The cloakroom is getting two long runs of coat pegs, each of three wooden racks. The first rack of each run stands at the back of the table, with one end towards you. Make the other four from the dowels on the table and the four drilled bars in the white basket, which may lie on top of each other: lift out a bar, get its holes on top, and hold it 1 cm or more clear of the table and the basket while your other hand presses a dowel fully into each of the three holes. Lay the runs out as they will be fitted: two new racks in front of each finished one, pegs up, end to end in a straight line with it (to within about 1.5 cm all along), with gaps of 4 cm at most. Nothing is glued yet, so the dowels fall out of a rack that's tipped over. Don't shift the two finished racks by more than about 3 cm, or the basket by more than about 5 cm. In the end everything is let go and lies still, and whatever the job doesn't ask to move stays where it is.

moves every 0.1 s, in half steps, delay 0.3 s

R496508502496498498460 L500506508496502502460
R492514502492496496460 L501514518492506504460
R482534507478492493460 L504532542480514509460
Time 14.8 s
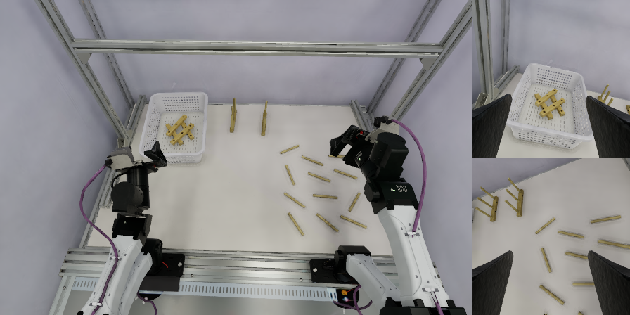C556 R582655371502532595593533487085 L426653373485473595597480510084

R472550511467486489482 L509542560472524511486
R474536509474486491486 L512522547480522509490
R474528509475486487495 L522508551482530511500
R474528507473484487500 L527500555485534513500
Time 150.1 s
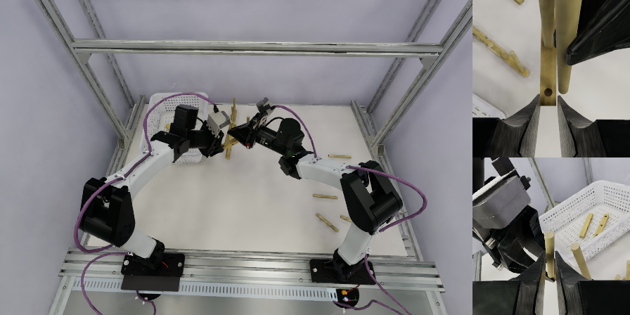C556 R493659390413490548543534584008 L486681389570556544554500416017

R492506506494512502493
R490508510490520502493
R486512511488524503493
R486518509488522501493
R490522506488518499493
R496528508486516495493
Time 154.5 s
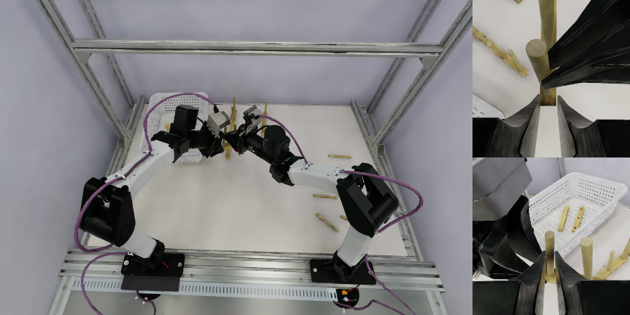C556 R488666390421499562561518578008 L487681389570557544554499416017

R494500492518492489493
R498500494512494493493
R500500498506496496493
hold
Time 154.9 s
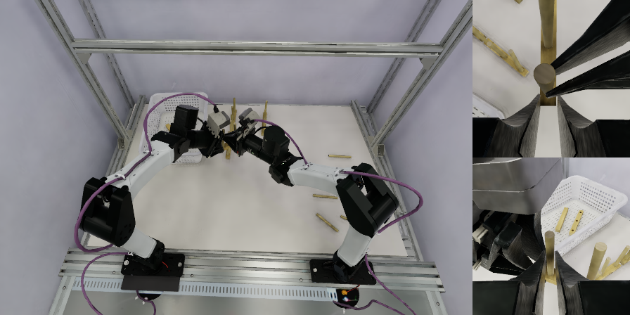C556 R487665389418499557557505582008 L486681389570557544554499416017

hold
hold
R500500500502500500514
R502500500500500500508
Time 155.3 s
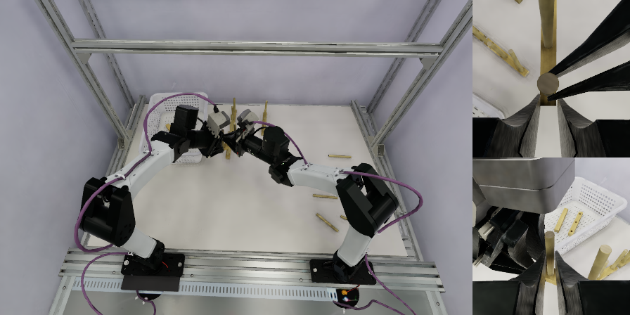C556 R487665389417499556556503583008 L486681389570557544554499416017

R502500500500500500507
hold
R500496500
R500494502
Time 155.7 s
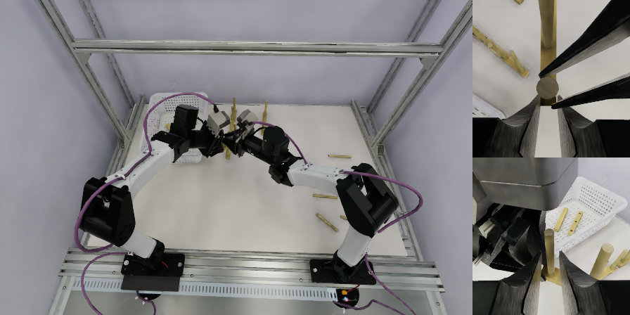C556 R487666389417499556556502583017 L487681389570556544554500416017

R500494502
R500494502
R500494502
R504496500
R506494498
R508496496
R512494491
R523492483
R535490476
R554482461502498502500
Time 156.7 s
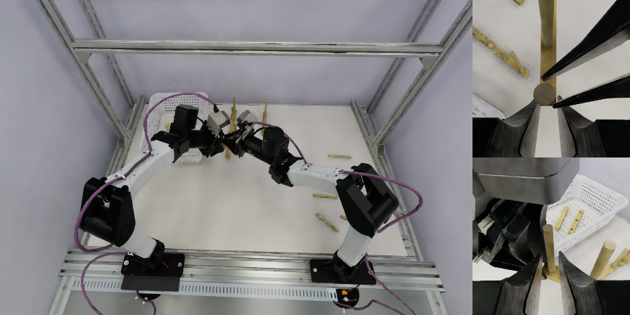C556 R487667388417500556556502583016 L487681389570556544554500416017

R572468453504496500500
R578460454
R582476462501494488500 L500500498500498500490
R581504466495492476500
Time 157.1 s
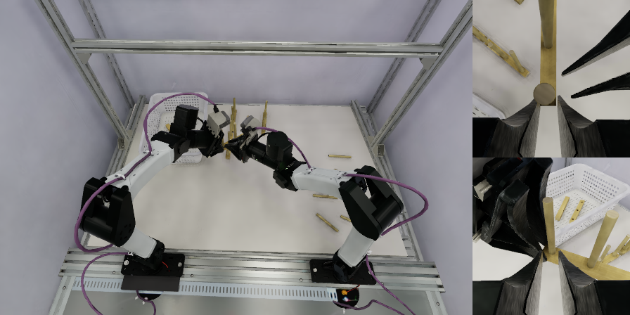C556 R492671385417504556556503583016 L486681389570556544554499416017

R565526473489490470500 L500500496500496500490
R569548471484488463500 L502502492500492500490
R571562469480486457500 L501502488500486498490
R561552471482488463500 L503504488500488498490
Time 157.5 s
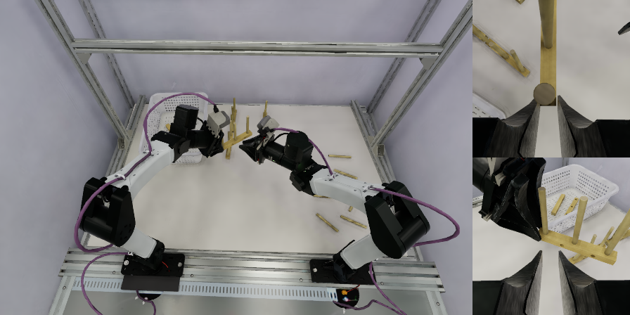C556 R505666381417507555555499583016 L486681389569557545555500416017

R565544471484488463500 L503508482500484498490
R567532471488486463500 L505514478500480498490
R555514475493486470500 L503518478498480498490
R563512477493486468500 L501516478498476498490
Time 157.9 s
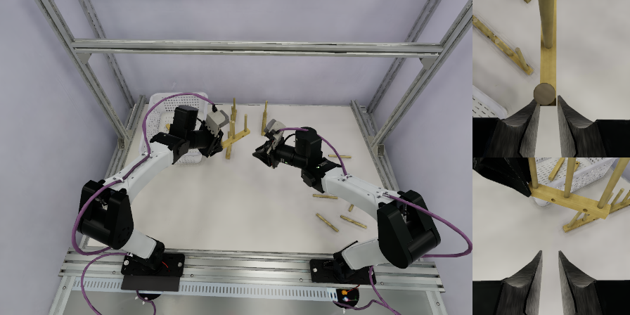C556 R514676378418526551552498585016 L485680390566556549559501419017

R567518473490484464500 L499512484500474496490
R557512475491486468500 L499512486500476498490
R565518475488486466500 L499514482500474498490
R569526469486484463500 L499514484502472498490
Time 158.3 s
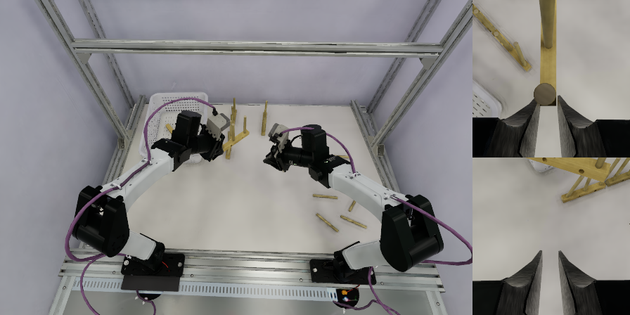C556 R524683376422544544547495588016 L486681387561556556567501426017

R559522471489486468500 L499514484502476496490
R565532471484486467500 L497514484500474496490
R571542471482484463500 L495512486502472496490
R561536475484488467500 L497512488502474498490
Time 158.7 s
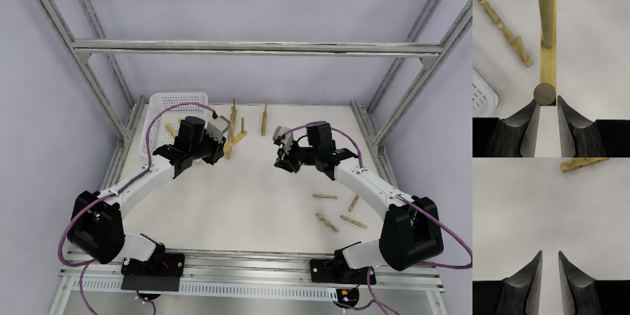C556 R533685374427556539542492590016 L486682384556556561573502432017

R571536477484488463500 L497516484500474498490
R575538473484488459500 L495516484500470498490
R567528479486490465500 L493516486500474498490
R575534477484490461500 L493518482502472498490
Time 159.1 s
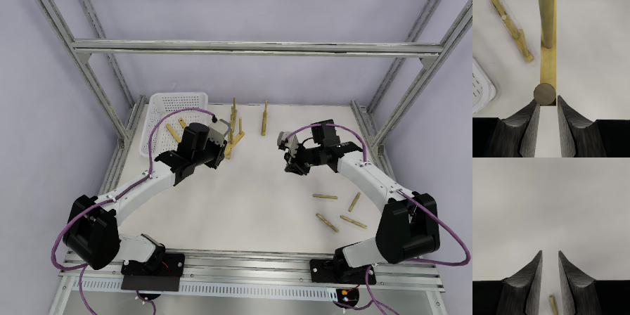C556 R543692371436570531535492593016 L486682382549555568580502441017

R581536472482488459500 L491516484502470496490
R569528477484490465500 L491516486502474498490
R575532477484490463500 L491516484502472498490
R581534474484488459500 L489518484502470498490
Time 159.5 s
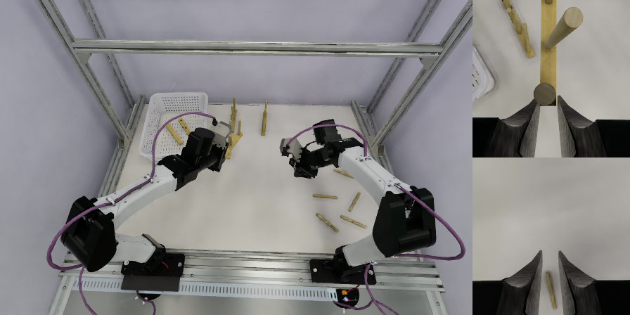C556 R552698369448582523529492595016 L486683380541555573586502450017

R569526477484490465500 L489520484502472498490
R577530476482490461500 L489524484502470498490
R581530474482490459500 L487526485502468498490
R571524479484490465500 L487524487502472498490
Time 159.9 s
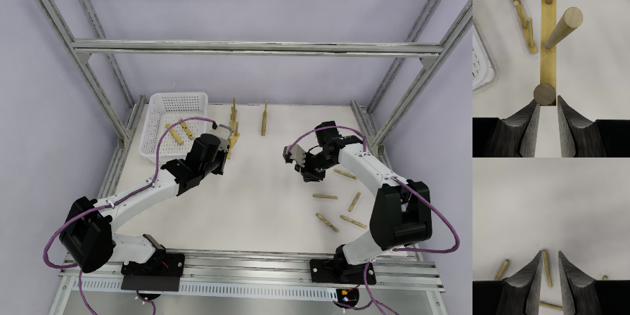C556 R562704367461591516524493597016 L487684377534554577591502459017

R579526476484490461500 L487530483502470500490
R585532472482490459500 L483538483500466500490
R569526473482492465500 L485538485500472502490
R567528467480492467500 L483556483498470502490
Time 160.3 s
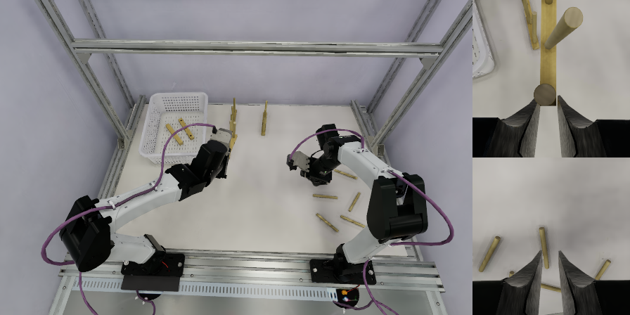C556 R571709366476596510518495598016 L486685376526553581595501469017

R562530461479492469500 L481576483498468504490
R554526461481494473500 L483604483496472506490
R546522464481496477500 L485616487498478506490
R533512468485498483500 L484592495500484504490
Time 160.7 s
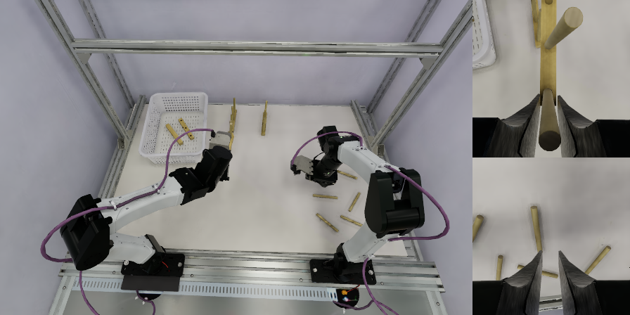C556 R579712366488599507515494599016 L487686374519551584598499478017

R523506473487498489500 L488586501502488502490
R517504473488498493500 L494582502504492498490
R513504473488500495500 L496574502504494498490
R513504473488500495500 L492580498
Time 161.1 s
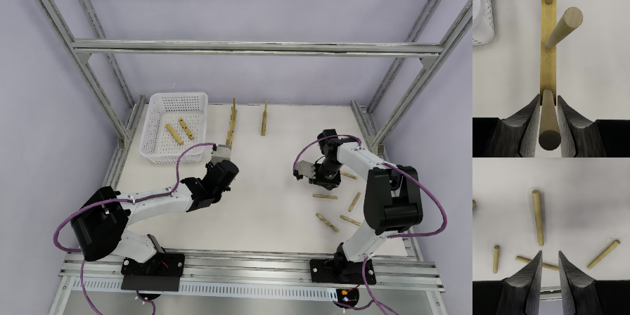C556 R583714365497600503512497599016 L485701371511554583599502486017

R511504473488500495500 L494568500504494500490
R511504475490500496500 L496562500504494498490
R507504480490500498500 L492560496
R505504484492500498500 L490552496500496502490
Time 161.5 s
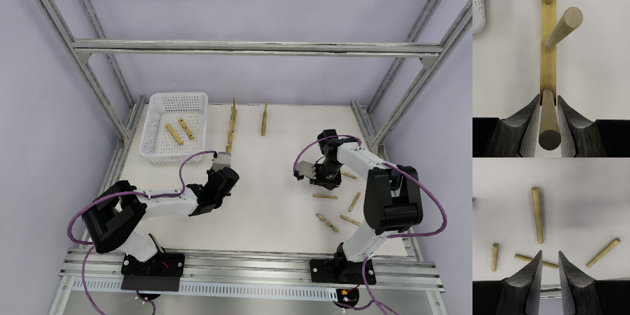C556 R584714364499600503512497599016 L485711372511554584599501487017

R502500492 L490542496
R498500496 L488538495
L486540491
R498498502 L483540489496496504490
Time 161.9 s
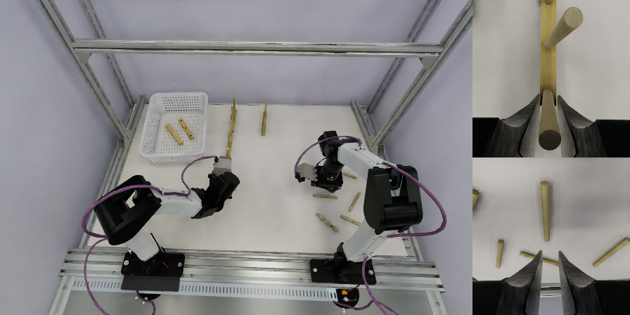C556 R586715362500600499512501599016 L486717373511553584599500487017

R498498504 L483542489494496506490
L483542489494496506490
R498498504 L485540489494498504490
L485534489
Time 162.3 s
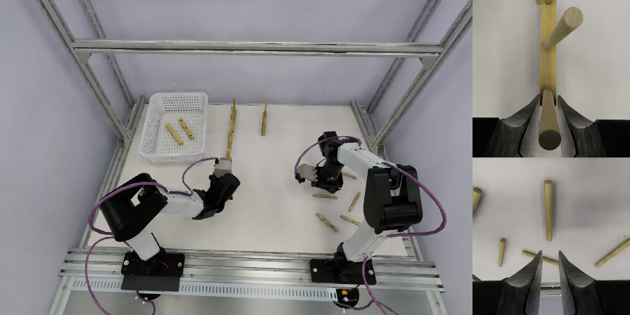C556 R586715361500600498512502599016 L486720373511553584599500487017

L485528489
L483528489
L483528487496498504490
L481530487496498506490
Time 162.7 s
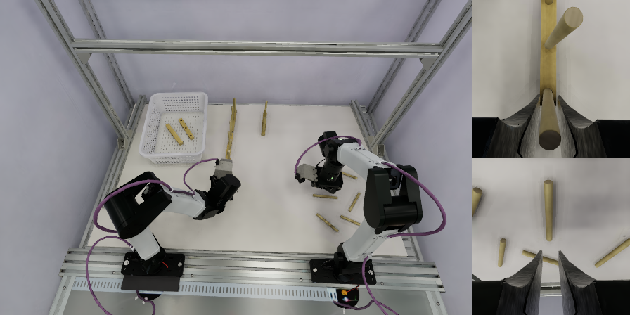C556 R586715361500600498512502599016 L487721373511554584599500487017

L483528487496498506490
L490516492
hold
hold
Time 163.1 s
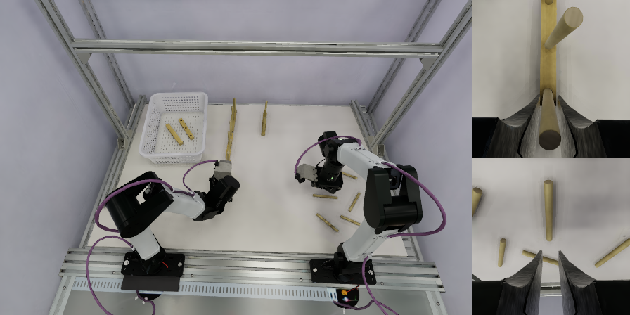C556 R586715361500600498512502599016 L485725371510555583599501487017

hold
hold
L496502500
L496502500
